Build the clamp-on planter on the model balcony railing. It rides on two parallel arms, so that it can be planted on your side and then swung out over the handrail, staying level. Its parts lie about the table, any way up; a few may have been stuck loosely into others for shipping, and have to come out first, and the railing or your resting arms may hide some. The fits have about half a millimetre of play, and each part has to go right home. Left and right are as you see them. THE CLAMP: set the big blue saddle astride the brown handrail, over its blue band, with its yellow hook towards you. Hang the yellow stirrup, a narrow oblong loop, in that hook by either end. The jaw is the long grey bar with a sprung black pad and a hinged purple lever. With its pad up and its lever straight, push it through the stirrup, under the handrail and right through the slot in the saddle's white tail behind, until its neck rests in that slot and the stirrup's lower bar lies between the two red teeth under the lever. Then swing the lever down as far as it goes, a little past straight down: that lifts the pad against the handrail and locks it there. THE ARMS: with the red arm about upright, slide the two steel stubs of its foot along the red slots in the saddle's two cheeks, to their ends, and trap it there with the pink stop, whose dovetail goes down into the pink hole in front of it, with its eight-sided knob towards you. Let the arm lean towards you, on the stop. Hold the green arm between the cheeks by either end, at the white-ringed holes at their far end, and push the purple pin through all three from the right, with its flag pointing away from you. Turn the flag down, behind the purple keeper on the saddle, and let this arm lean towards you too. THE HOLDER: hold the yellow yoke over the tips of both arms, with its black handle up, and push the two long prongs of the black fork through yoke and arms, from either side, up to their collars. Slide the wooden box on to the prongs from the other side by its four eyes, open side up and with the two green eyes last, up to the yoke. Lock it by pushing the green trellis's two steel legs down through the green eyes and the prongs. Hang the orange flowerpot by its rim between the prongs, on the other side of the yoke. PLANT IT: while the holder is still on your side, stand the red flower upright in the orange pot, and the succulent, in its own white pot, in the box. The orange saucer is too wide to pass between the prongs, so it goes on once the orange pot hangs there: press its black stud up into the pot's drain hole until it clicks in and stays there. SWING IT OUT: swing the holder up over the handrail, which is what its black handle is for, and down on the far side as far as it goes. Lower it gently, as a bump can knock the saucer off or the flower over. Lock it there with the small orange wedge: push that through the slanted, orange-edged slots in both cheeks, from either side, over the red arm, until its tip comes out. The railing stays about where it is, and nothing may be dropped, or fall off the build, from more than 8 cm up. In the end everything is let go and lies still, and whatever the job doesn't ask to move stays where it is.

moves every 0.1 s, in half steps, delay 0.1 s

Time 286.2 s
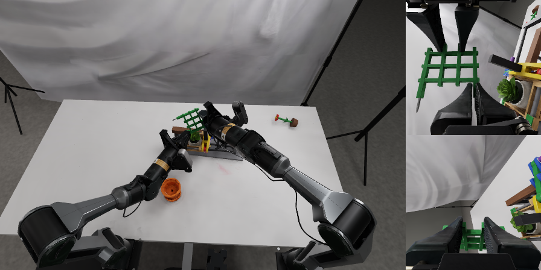C555 R497644372446538575532592477028 L486657359550500587536591479007

L500502500500500502510
hold
R497502497
R497502497
R497502497 L489500483
R497502497 L481502467
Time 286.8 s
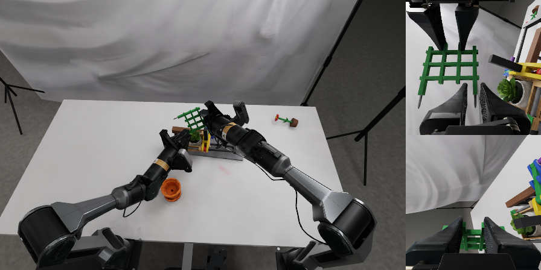C555 R498644373446538575531592476028 L486657359550500587536591480018

R491468510512492491490 L470504450495500497500
R488436524525486481490 L465510439489502493500
R487422530534478469490 L469512454470502477512
R493424531537476463490 L477514474454504461512
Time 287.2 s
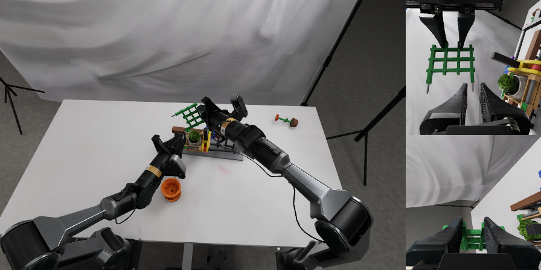C555 R496638375444535575539591486028 L480655352549500587540589478020

R494444527536472457490 L486522489439502453526
R493460523533470454490 L489526493431500452520
R486476515533464452490 L491530494427496459521
R481486510534458450490 L489536495424492464512
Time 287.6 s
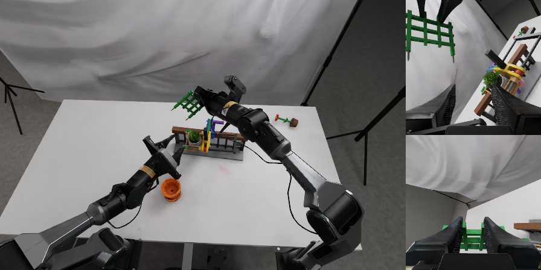C555 R493628379440532573559580513028 L478658349551515585559565453051

R477498503536450451490 L485544495422486472506
R472504496536446449490 L480550496421482476500
R466516488540440452490 L479556495423474478500
R463524483541436454490 L478562497424468481500
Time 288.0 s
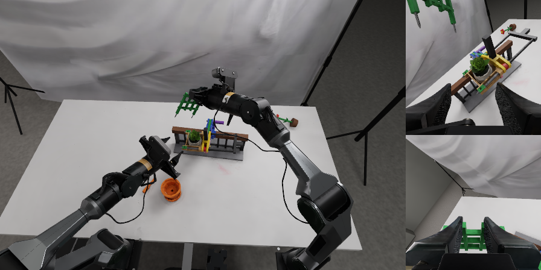C555 R489628379430537561570555546028 L475663349549541577572530438059

R460538479540430460490 L482564500435468487500
R459548474539428462490 L485558501445472492500
R455566471540424468490 L492540500466482494500
R454578467539422474490 L496524501482492498500
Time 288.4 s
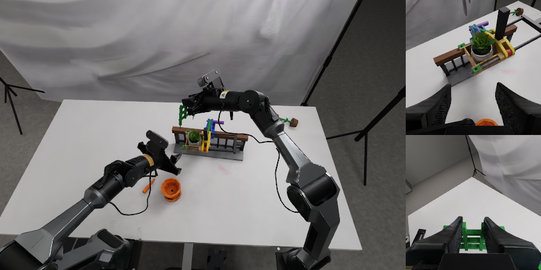C555 R482636375419543540554525580028 L472671348541562566583504445059

R458584468533428481490 L498512502494498501500
R462586471527436488490 L500508502
R478572479518458494490 L500508502
R493558486508478500490 L500508502
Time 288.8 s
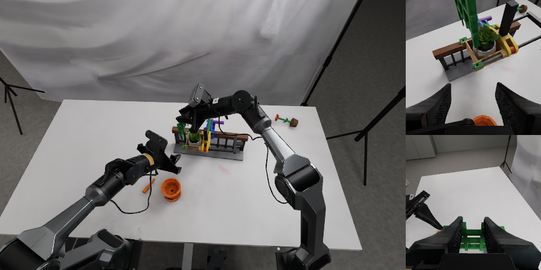C555 R476652370414548516520504598028 L472672348540565565585501447059

R502530492502492502490 L500506500
R503510497 L500504500
R502492500
R502488500
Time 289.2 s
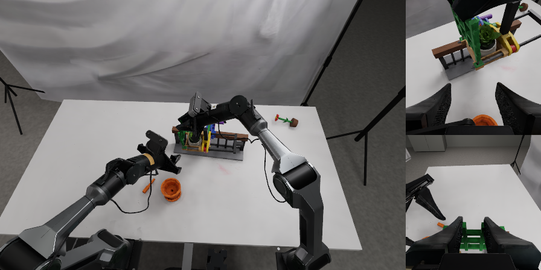C555 R476659368414549510513502599028 L472673348540566564585501447059

R502488500
R502488500
R502490500
R502492500
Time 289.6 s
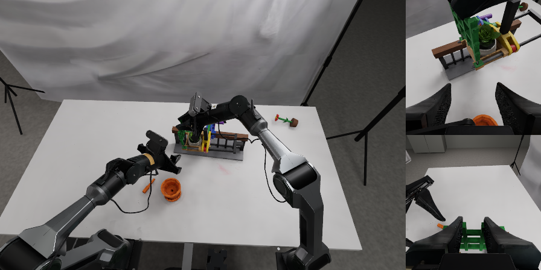C555 R476658368413548510513502599028 L472673348540566564585501447059

R502494498
R500496498
hold
hold
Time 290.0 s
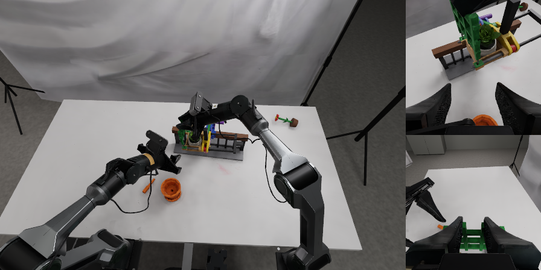C555 R476658368413548511514502599028 L472673348540566564585501447059

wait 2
R500500498502500502490
R503500497505502505490
R502502498505502505490
R502504500505502505490
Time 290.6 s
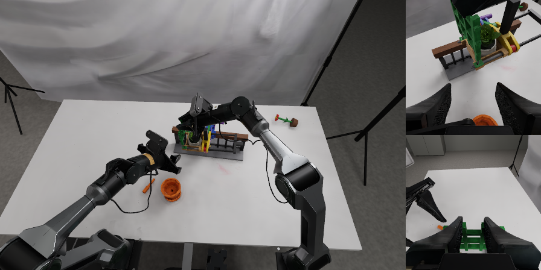C555 R476658367412546512514502599028 L472673348540566564585501447059

R502506500
R502508500
R502510502
R502510502
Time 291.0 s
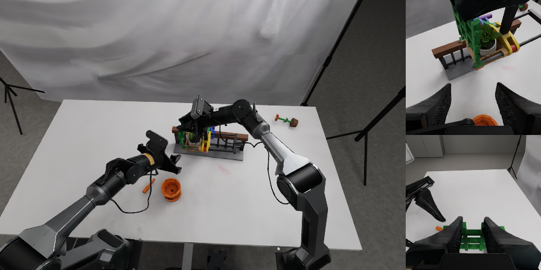C555 R476659367411545513515500599028 L472673348540566564585501447059

R502512502
R502516502
R502518502
R503520503
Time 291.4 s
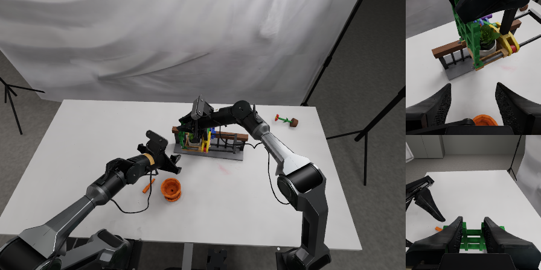C555 R476659367411544513515500599028 L472673348540566564585501447059

R503524503
R503528503
R502526502
R502526502
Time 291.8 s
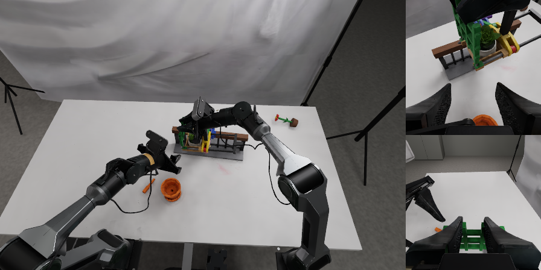C555 R476659367410542514515500599028 L472673348540566564585501447059

R502526502
R502526502
R502526502
R502526502
R502524502
R502522502
R500500500500500500490
R500500500
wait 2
R500496500
R500488500
R503488503
R507488504
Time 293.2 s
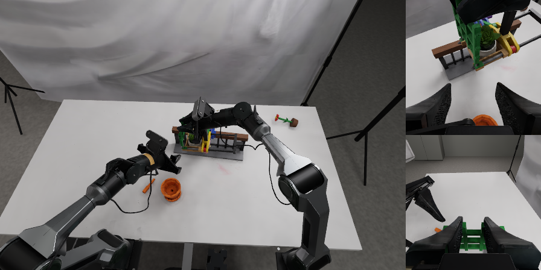C555 R476659367410542514515500599028 L472673348540566564585501447059

R507492504
R508494502
R506494501
R502492498
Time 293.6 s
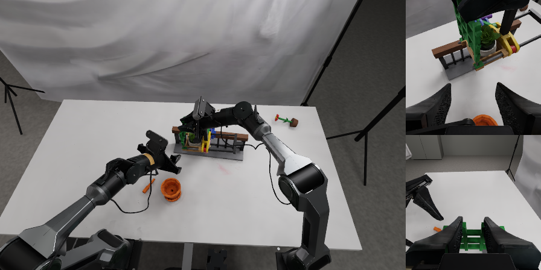C555 R477660368411543515516500599028 L472673348540566564585501447059

R500490498
R500490498
R500490498
R500490498
R502490500
R502490500
R502492500
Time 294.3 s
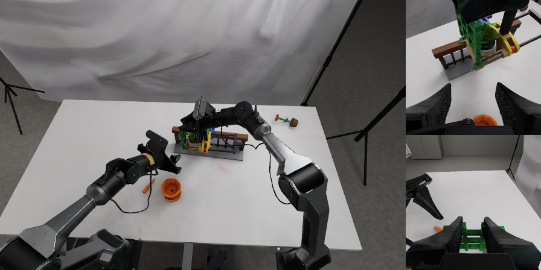C555 R477660368411543514516500599028 L472673348540566564585501447059

R500492500
R500494500
R500494500
R500496500
R500496500
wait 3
R500502500
R500506500
R500508500
R500512498
R500516498
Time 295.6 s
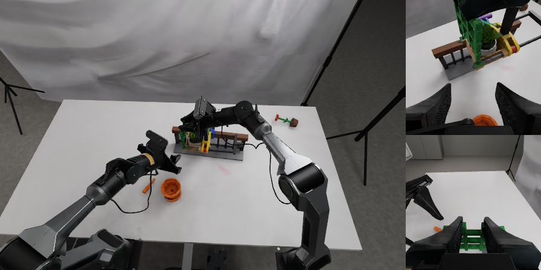C555 R478660368411543514515500599028 L472673348540566564585501447059

R500518500
R500518500
R500518500
R502520502
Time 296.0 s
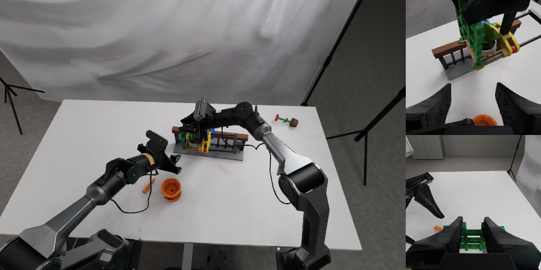C555 R478661368410542513514500599028 L472673348540566564585501447059

R502520502
R502520502
R499520504
R499516504
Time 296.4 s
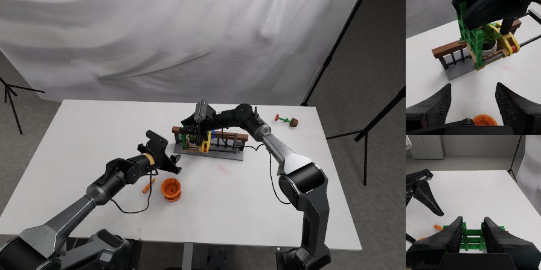C555 R478663367410542513514499599028 L472673348540566564585501447059

R499514504
R499514504
R499514504
R499514504
R499514504
R500512502
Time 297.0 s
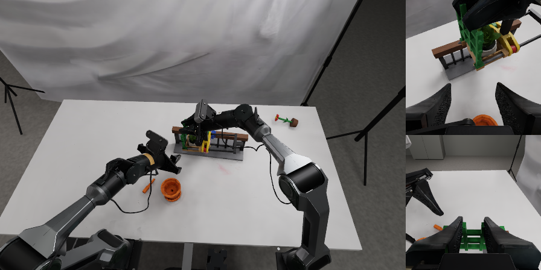C555 R478663368410542513514499599028 L472673348540566564585501447059

R500510502
R500508502
R500506502
R500506502
R500506500
R500506500
R500504500
R500504500
R500504500
R500504500
R500504500
hold
R500502500 L480506532505484495510
R500500500 L461512565512470491510
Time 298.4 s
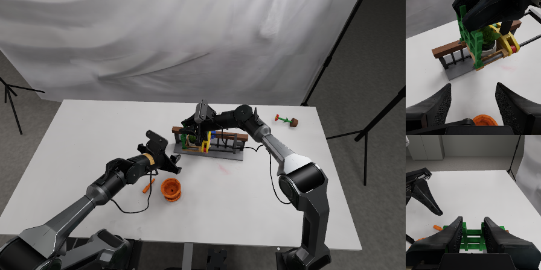C555 R478663368410542514515500599028 L472673349539566564585501447062

R500500500500500498514 L436514592520458484524
R500500500500500500509 L422520601524454483520
R509496498500500500505 L416518592527456480510
R518492494 L416516581528458478500
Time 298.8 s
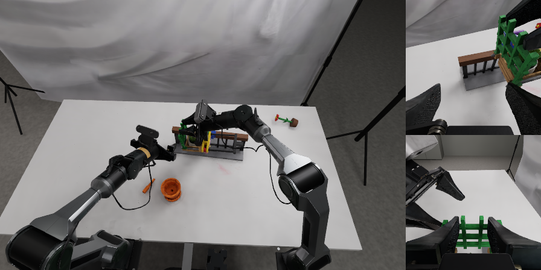C555 R478664368410542515516499599038 L462675363528556578594498467088

R535484490 L429510560523468479500
R552474487 L445508543520476482500
R545460445498486502500 L470504522513488489500
R529444400502472502500 L488504508507496495500
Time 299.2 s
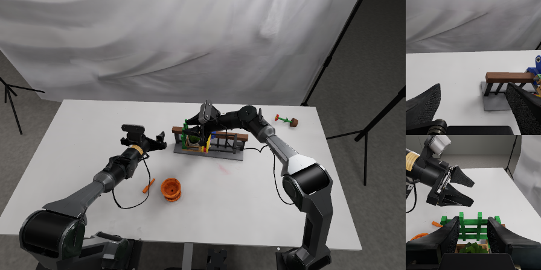C555 R483664368411543515517499599037 L451677373517543589598491485088

R520452357501464496512 L496504499
R515464333500462490512 L501506496
R518512340493476476529 L501508494
R519554355488492462523 L501508494
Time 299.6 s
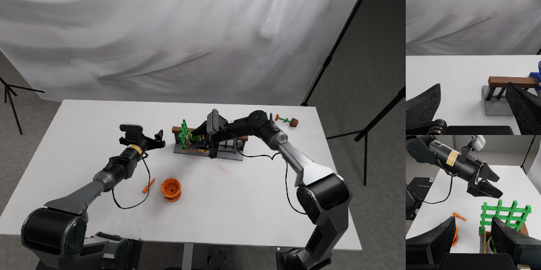C555 R488662349412548503503499600054 L450677374517541590599490486088

R514590382483516459534 L501506496
R508608410483534459524
R492614426482554471512
R480612436484566482500
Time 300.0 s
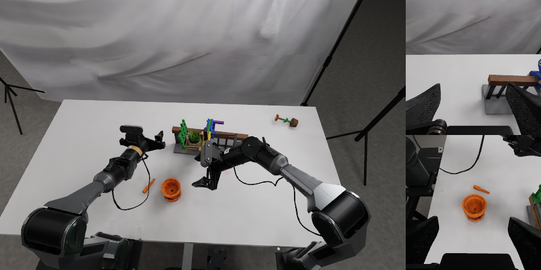C555 R491681329427569503511508599094 L450678374517541590599490486088

R461598456490574498500
R448584474498576510500
R428558508513566517500
R417544530520556519500
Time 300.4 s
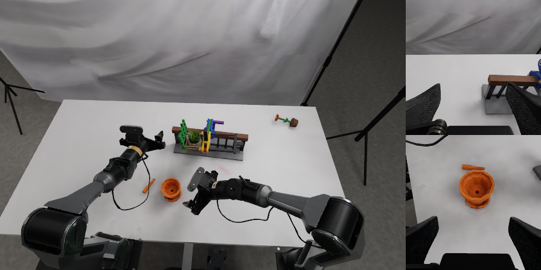C555 R484702321438574526547508588094 L450678374517541590598490486088

R419520539525538518500
R424500538523524517500
R447482525513514515500
R465476510505506513500
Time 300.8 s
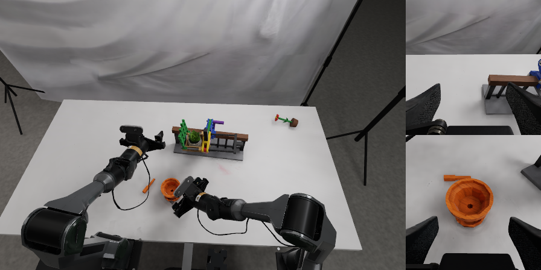C555 R474710327443567548564499577094 L450678374517541590598490486088

R479476501502502511500
R482478500500502510500
R482478498498500508500
R484480496498500508500
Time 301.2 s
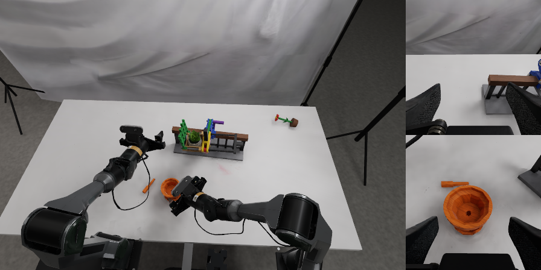C555 R473710329443564551566498575094 L450678374517541590598490486088

R486482497499500506500
R491488496
R495490497
R498494498
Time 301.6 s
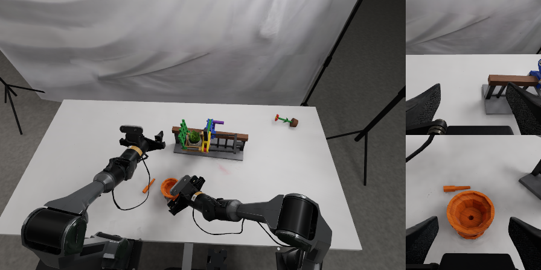C555 R471708329442563551566500575094 L450678374517541590598490486088

R498496498
R500496498
hold
hold
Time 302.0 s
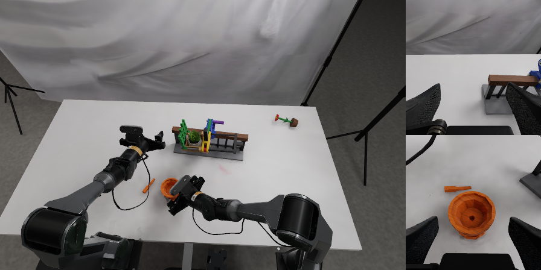C555 R471707329441563551566501575094 L450678374517541590598490486088

hold
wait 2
R488508508498500502500
R478514516
R473518519
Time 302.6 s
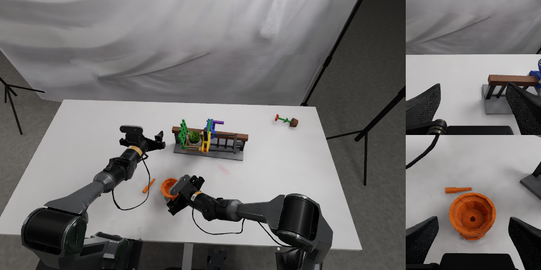C555 R470707329440562551566501575094 L450678374517541590598490486088

R480524518
R486524517
R490524518
R490522516
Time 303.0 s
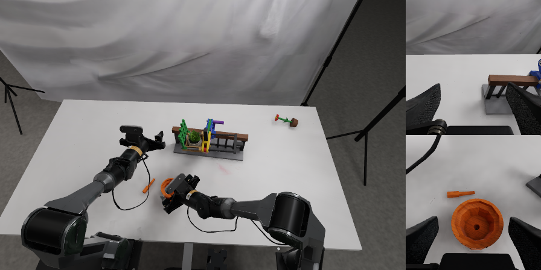C555 R466709330440562550565502576094 L450678374517541590598490486088

R492522517
R492522517
R494520517
R497516514500500500470
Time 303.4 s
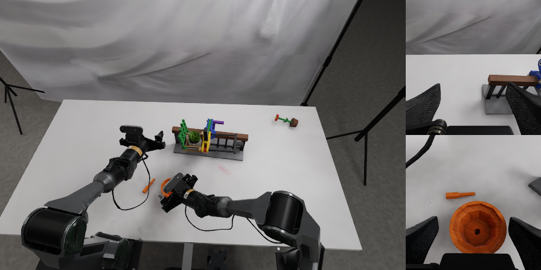C555 R464711332440562550565502576094 L450678374517541590598490486088

R500512510500500500470
R502512509500500500483
R503512507
R503512507
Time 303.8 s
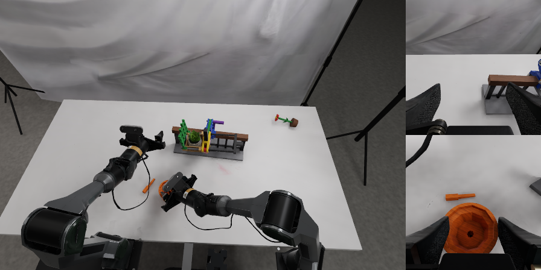C555 R463711333439562550565503576065 L450678374517541590598490486088

R505514507
R503510505
R503504505
R501504504
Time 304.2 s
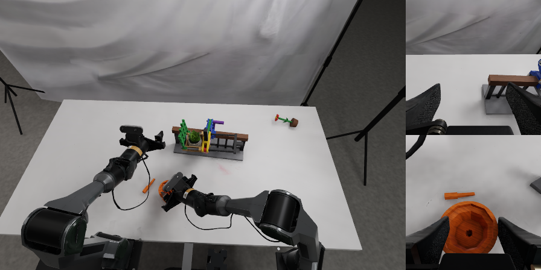C555 R463712333439562549565503576065 L450678374517541590598490486088

R502504502
hold
hold
hold
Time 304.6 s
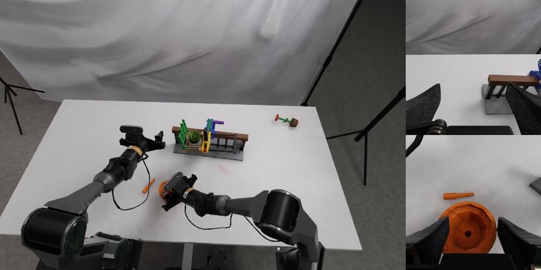C555 R463712333439562550565503576065 L450678374517541590598490486088

hold
R498498498500500498516
R497494495501500496516
R494494490503500497508
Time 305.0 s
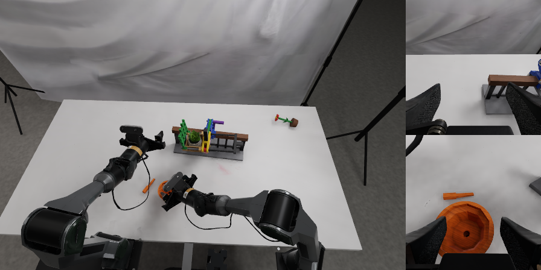C555 R463712334440562550565502576076 L450678374517541590598490486088

R487494485505500497500
R487494483
R489494487504498499515
R492494492502498500515
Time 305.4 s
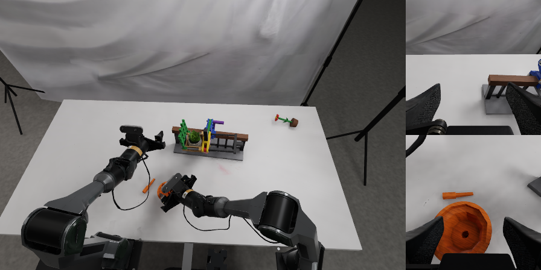C555 R463712333442563552566499575084 L450678374517541590598490486088

R493494494502500502507
R493492494
R493492494
R495494495
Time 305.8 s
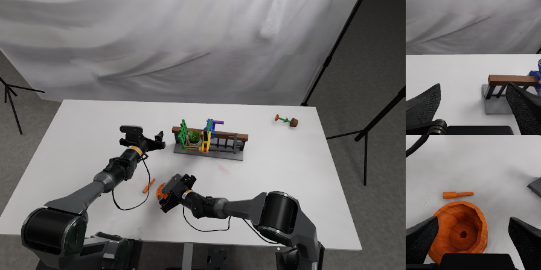C555 R463712333442562552566498575094 L450678374517541590598490486088

R497500497
R498508500
R498512500
R498512500500498500470
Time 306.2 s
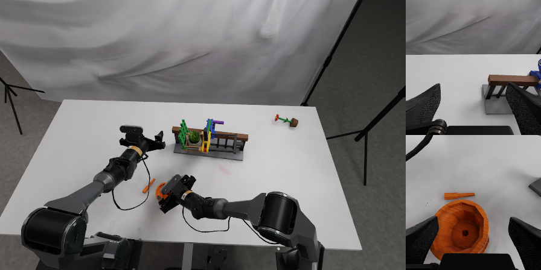C555 R462712332441562553566500575094 L450678374517541590599490486088

R500510498500498498470
R502510498501498496483
R504514499
R504514499
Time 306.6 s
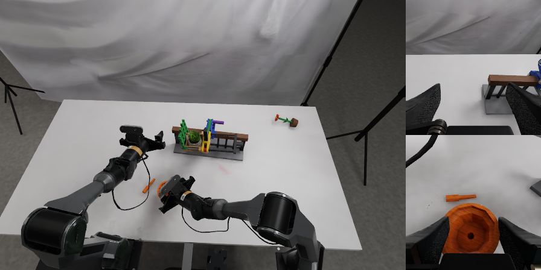C555 R461712332440560553566500575065 L450678374517541590599490486088

R505514497
R505512497
R505512497
R505512497
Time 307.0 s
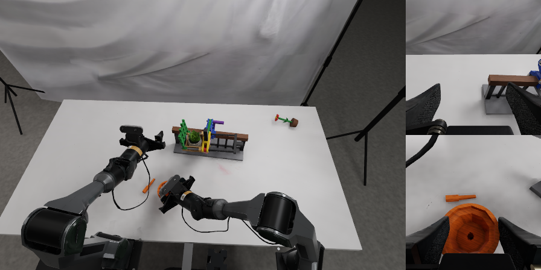C555 R461712332440560553566500575064 L450678374517541590599490486088

R505512497
R502510498
R503510497
R502508498
R502508498
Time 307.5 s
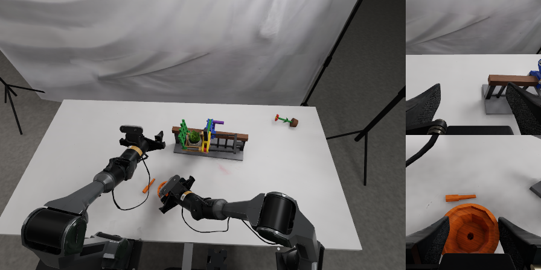C555 R461712332440560553566499575064 L450678374517541590599490486088

R502508498
R502506498
R502496498
R502488498
R502478498
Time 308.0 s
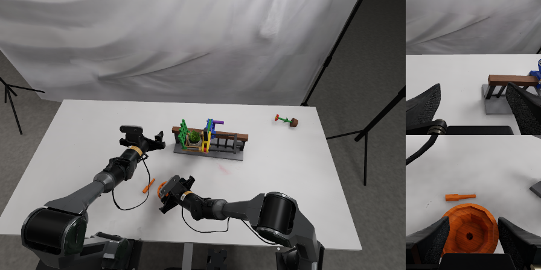C555 R462713332441561553566498575064 L450678374517541590598490486088

R500466498
R495458503
R493454505502502509500
R490450506502502511500
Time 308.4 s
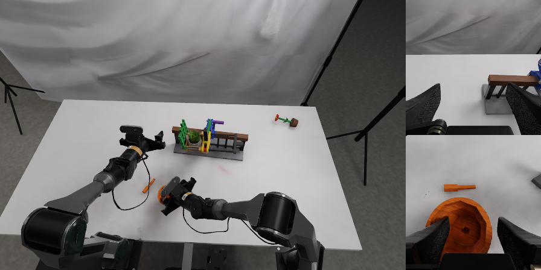C555 R464716331444566551565496576064 L450678374517541590598490486088

R488450508503502513500
R488450508503502513500
R488448508503502513500
R490456508504502511500
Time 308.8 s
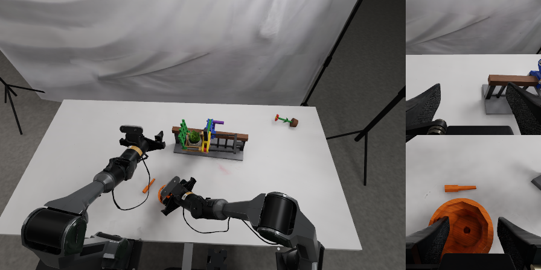C555 R463714331443565551565497576064 L450678374517541590599490486088

R492472506503502507500
R495486505
R497492503
R500496502
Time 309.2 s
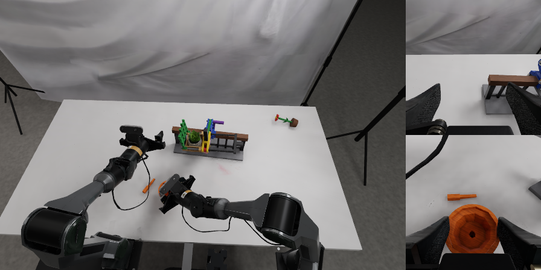C555 R462710331441562552565499576064 L450678374517541590599490486088

hold
hold
R502500502500500500532
R502500502500500500532
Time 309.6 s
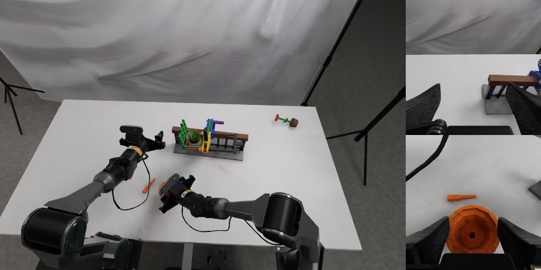C555 R462709331441562552566499575071 L450678374517541590599490486088

R500500500500500500518
hold
hold
hold
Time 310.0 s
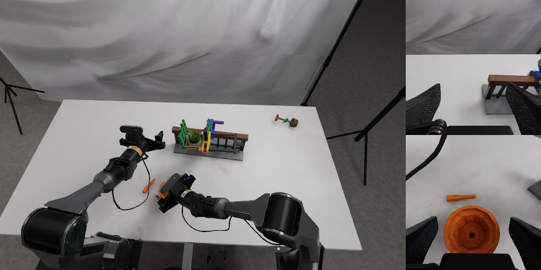C555 R462709332442562552566499575096 L450678374517541590599490486088

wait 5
R498506500
R498512500500500502500
R498516500
R500522500498500502500
R502530500
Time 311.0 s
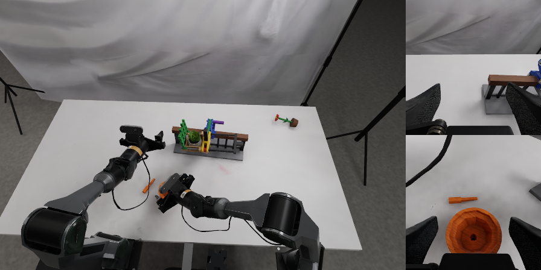C555 R461709331440561551565500576096 L450678374517541590598490486088

R504536501496500499500
R508532502
R510526502
R509520504
